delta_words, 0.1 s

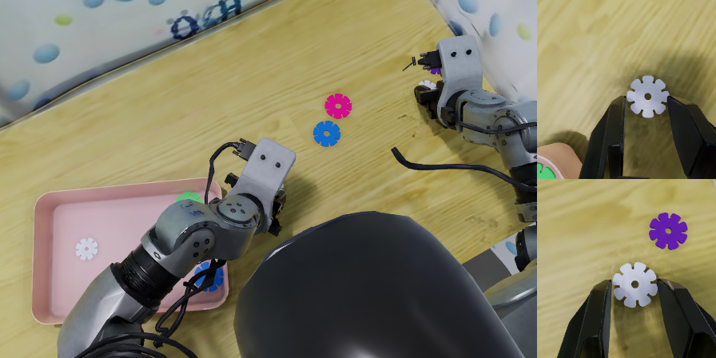R 246 691 338, -11 78 62, 99 2 15, 30. L 2 682 179, 29 83 48, 87 -1 -49, 30. Camera 713, 0 96 28, 100 0 0

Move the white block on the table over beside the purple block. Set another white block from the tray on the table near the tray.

R right 17 down 4 away 8 cw 3 tipright 1 close 3 L right 11 down 9 away 2 tipaway 1 close 2
